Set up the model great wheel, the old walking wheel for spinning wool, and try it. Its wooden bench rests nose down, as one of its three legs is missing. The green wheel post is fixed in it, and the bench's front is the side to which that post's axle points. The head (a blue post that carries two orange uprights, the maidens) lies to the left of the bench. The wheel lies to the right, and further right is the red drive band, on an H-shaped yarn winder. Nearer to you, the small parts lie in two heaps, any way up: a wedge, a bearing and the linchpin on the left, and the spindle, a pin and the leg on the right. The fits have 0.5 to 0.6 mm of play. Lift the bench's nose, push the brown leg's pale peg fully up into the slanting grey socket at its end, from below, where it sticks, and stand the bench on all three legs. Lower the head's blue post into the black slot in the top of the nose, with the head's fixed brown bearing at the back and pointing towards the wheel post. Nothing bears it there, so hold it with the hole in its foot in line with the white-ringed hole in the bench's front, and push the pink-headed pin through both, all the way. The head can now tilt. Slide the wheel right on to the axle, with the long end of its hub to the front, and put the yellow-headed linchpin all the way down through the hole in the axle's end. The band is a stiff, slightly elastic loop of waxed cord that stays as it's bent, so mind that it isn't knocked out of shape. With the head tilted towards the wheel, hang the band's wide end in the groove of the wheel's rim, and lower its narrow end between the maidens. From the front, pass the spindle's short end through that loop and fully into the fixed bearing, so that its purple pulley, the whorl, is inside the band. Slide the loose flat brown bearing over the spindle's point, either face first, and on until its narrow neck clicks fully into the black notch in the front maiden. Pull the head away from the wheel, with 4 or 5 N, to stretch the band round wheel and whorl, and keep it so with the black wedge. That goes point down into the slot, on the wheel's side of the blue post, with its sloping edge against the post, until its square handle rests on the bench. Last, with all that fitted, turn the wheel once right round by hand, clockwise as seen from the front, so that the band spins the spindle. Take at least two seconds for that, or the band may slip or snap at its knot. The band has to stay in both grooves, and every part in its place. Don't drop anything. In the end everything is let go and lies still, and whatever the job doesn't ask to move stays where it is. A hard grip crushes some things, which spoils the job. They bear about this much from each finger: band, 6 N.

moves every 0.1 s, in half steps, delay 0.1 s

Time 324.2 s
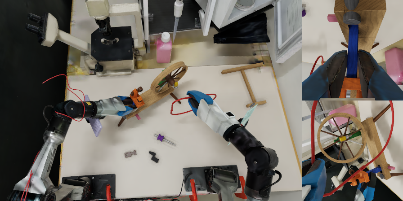C571 R531676311462553576486578439002 L480713316558577528451506587015

hold
hold
hold
hold
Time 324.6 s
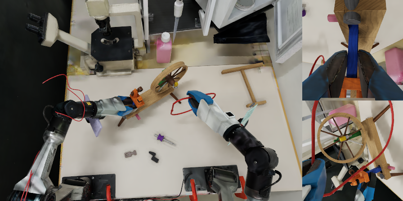C571 R531676311462553576486578439002 L480713316558577528451506587015

hold
hold
hold
R490498513
R479496525
